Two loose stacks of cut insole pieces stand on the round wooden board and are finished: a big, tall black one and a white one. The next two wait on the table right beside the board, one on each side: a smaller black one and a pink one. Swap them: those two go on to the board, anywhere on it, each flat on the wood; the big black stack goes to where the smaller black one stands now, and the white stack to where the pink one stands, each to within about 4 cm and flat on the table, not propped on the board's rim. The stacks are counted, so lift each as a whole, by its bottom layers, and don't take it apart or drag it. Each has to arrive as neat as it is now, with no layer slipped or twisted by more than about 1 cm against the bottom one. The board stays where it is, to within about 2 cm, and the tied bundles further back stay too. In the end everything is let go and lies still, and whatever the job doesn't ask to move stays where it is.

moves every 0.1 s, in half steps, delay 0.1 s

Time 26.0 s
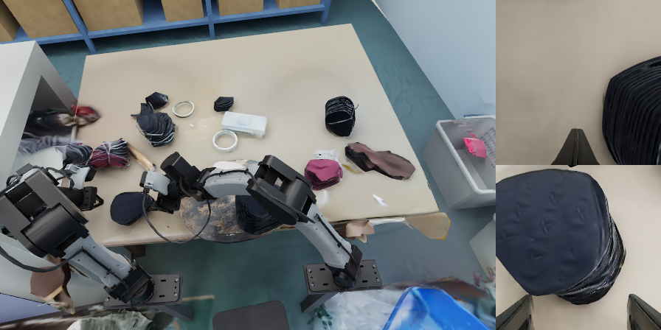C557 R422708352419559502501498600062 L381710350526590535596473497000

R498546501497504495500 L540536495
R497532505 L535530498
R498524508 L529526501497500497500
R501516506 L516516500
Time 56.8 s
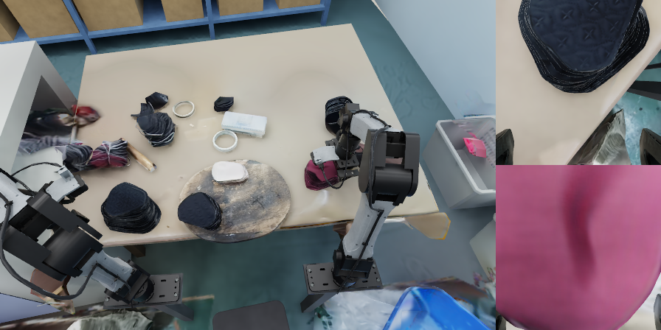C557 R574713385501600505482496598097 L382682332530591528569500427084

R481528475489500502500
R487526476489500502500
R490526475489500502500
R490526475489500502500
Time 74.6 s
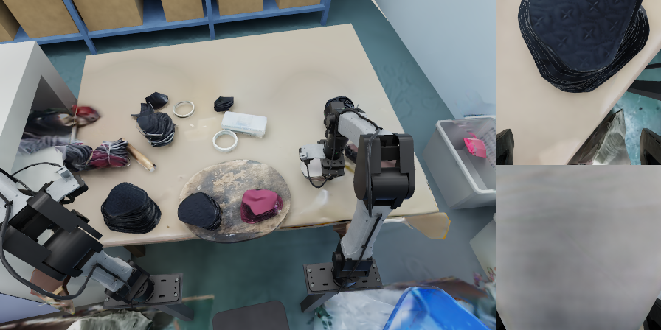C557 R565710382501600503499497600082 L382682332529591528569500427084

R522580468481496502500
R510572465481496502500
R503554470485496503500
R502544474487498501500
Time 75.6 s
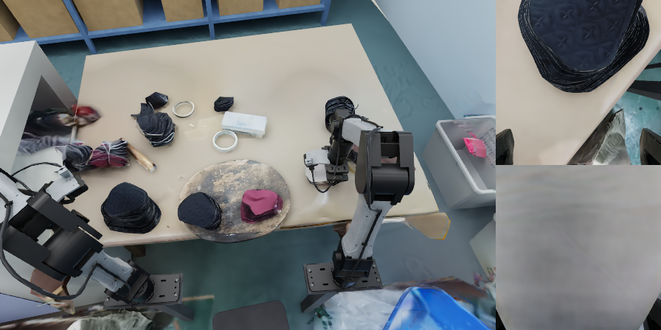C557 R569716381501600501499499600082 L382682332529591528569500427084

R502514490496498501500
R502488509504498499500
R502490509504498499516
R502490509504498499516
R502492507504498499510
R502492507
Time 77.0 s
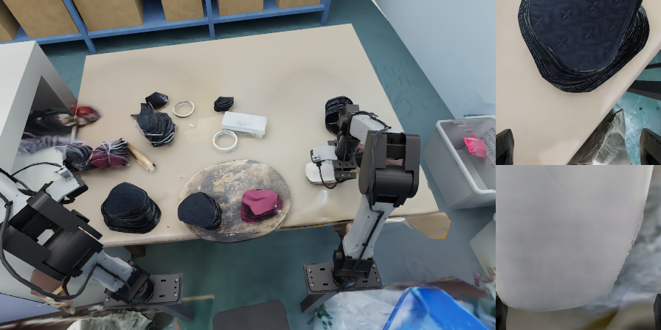C557 R575712384502600505497495600097 L382682332529591528569500427084

R506436499501500502500
R496426499501500504500
R484416488501498515500
R475408475500496525500
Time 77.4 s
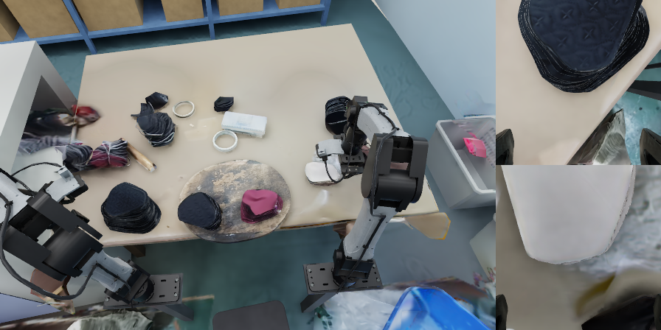C557 R576702382501600503497497600097 L382682332529591528569500427084

R476410461500498533500
R478414456501498537500
R485436461501500531500
R488456472500502525500
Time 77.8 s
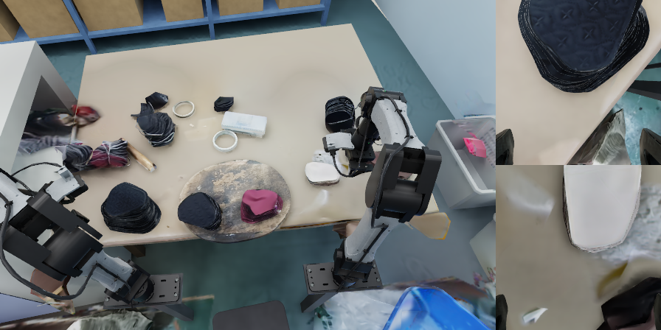C557 R575687374488599500497499600097 L382682332529591528569500427084

R489478487500502516500
R489490495499500512500
R488494499500500508500
R490496500500500508500
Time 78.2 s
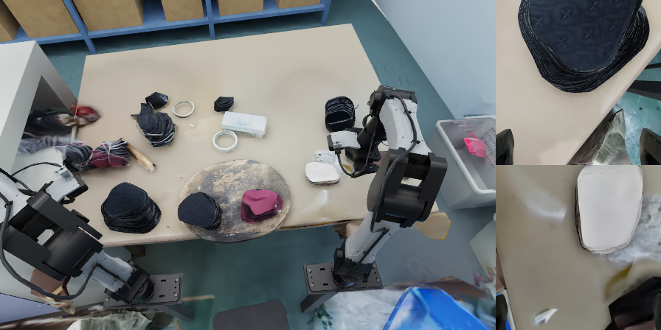C557 R575684371483598501498499600097 L382682332529591528569500427084

R492496500499500506500
R492496500499500506500
R494498501
R496500501
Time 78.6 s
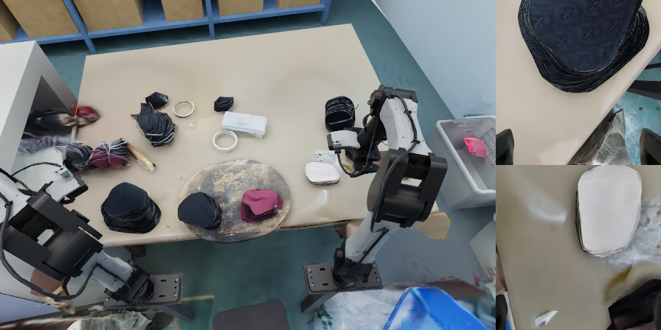C557 R574683371481598501497499600097 L382682332529591528569500427084

hold
hold
hold
R502504500
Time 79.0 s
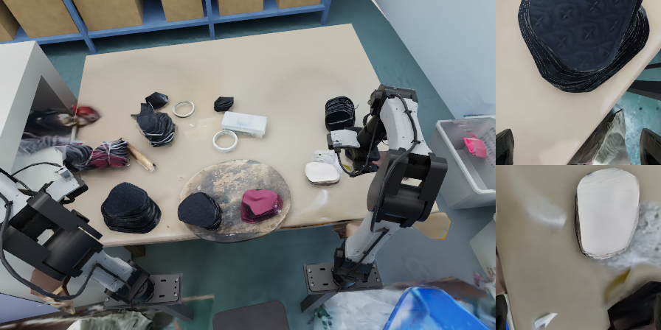C557 R573683371480598501498499600097 L382682332529591528569500427084

R502504500
R502504500
R500504500
R500504500
R500504500
R500504500
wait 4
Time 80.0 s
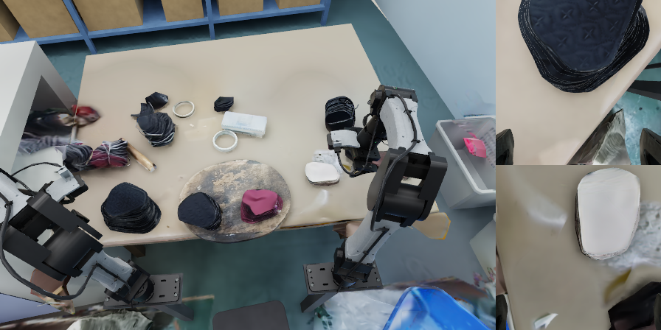C557 R573683372480598500498499600097 L382682332529591528569500427084

hold
hold
hold
hold
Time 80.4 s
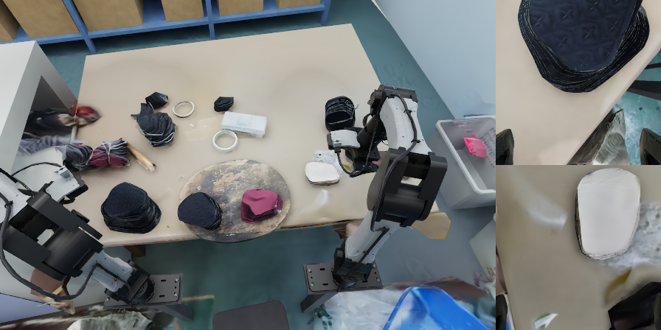C557 R573683372480598500498499600097 L382682332529591528569500427084

hold
hold
hold
hold
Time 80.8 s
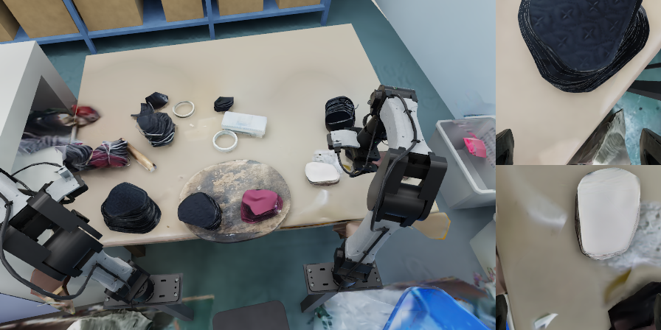C557 R573683372480598500498499600097 L382682332529591528569500427084

hold
hold
hold
hold
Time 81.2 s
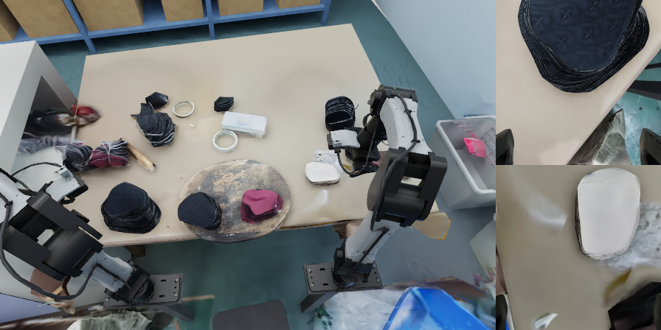C557 R573683372480598500498499600097 L382682332529591528569500427084

done
